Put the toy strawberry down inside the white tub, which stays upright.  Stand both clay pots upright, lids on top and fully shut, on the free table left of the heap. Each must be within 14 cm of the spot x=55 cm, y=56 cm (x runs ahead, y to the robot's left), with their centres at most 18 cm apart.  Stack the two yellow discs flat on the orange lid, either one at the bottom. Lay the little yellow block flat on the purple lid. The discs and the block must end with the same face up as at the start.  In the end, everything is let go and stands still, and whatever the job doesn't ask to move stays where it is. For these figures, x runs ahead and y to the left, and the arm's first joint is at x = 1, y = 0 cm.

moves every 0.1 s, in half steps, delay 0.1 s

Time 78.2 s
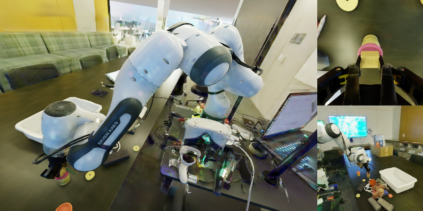C531 R417641326473596503515501599032e525512348

hold
hold
hold
hold
hold
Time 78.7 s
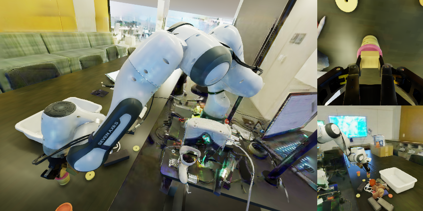C531 R417641325474596503515501599032e525512348

hold
hold
R500496500502500499526
R500496500502500499526
R500496500501500502526
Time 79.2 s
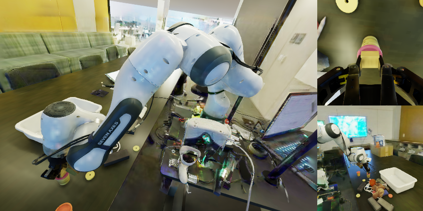C531 R417641325474597503515501599040e525512348

R500498503501502502518
R500498503501502502509
hold
hold
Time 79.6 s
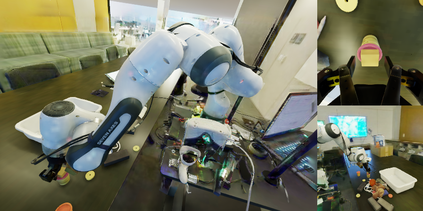C531 R417641325474597503515501599058e525512348

hold
R504502502
R503504503
R503504503
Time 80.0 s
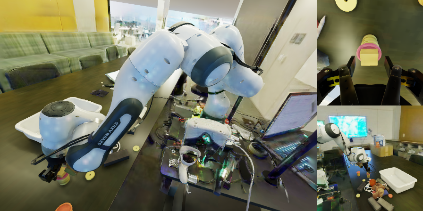C531 R417641325474596504515501599058e526512348

R503502503
hold
hold
hold
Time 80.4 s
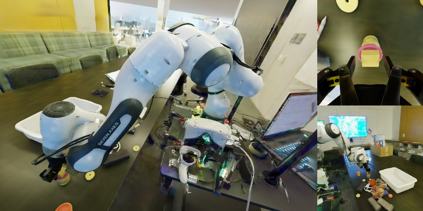C531 R417641326474596504516500599058e526512347

hold
R506478498
R510458497
R526446500499496498500
R540440501499494496500
R560460510498482488500
R575480519497472484500
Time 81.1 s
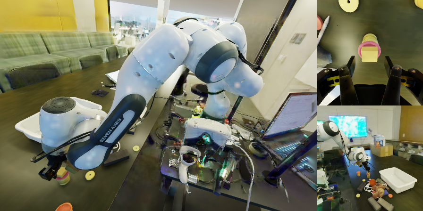C531 R418636325473596504515500599058e527508348

R583506522498460478500
R581520524497454474500
R575526522497448474500
R568526519497446471500
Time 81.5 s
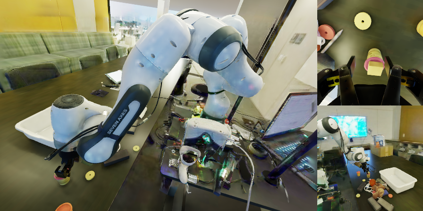C531 R429639329482598502499498600058e528503351

R560524516498448473500
R553518511498452476500
R538508505498462481500
R531508500497472487500
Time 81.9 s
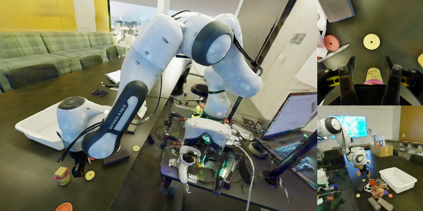C531 R437645332494600501476498597058e525502356

R524508498497478490500
R522510498496482493500
R517510499496486493500
R510512500496488495500
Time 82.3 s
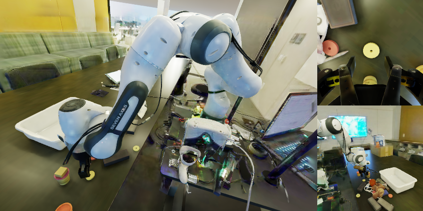C531 R441647333498600501468498595058e524503357

R504514499495490497500
R500516497495492497500
R497518497496494498500
R493514495494494499500
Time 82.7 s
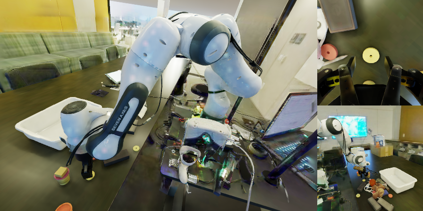C531 R443649334500600501466499594058e524503357

R491508492494494499500
R488504492496494501500
R485500491494494502500
R485500491494494502500
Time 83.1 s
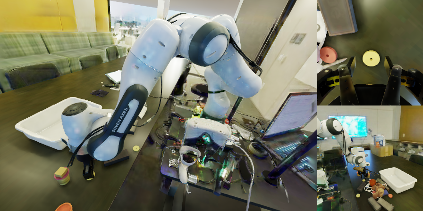C531 R444650334501600502466499594058e523504357

R485500491494494502500
R486500493496496501500
R488500495
R491502495
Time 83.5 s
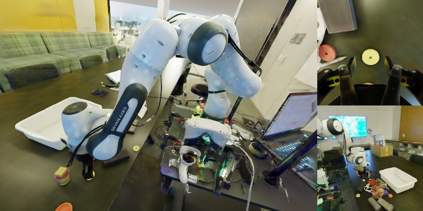C531 R443650333500600500464500593058e523504358

R496504495
R500504497
hold
hold
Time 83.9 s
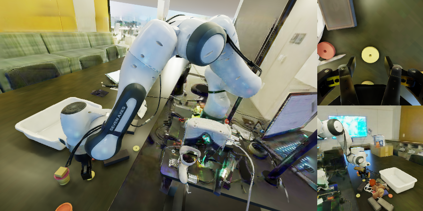C531 R442650333500600499464501593058e522504358

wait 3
R500508500
R500518500
R500520500
R500522500
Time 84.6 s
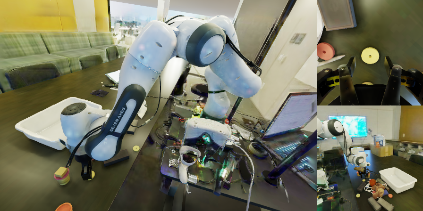C531 R442651333500600500464500593058e522505358

R497522500
R496522498
R495518497
R495518497
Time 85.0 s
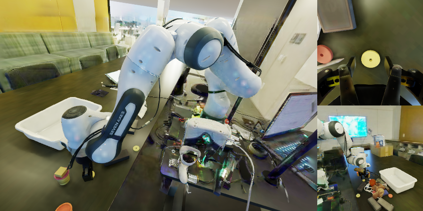C531 R442654333501600500464500593058e521507358

R496518495
R497516497
R497512497
R497508497
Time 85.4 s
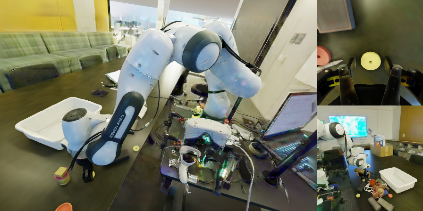C531 R442657333501600500463500593058e521509357

R497504497
R497502497
R497500497
hold
